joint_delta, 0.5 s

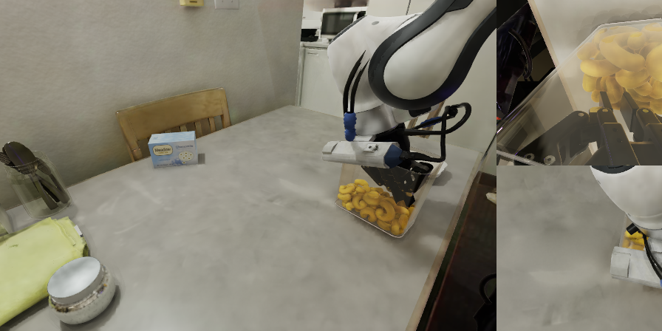R joints -4 20 1 -131 -15 125 112, 403 -65 54, -43 -19 -88, 88 -31 -36, 17. Camera 350 437 374, 60 -61 -51, -72 -70 -2

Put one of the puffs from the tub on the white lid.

R500459502497508463489496
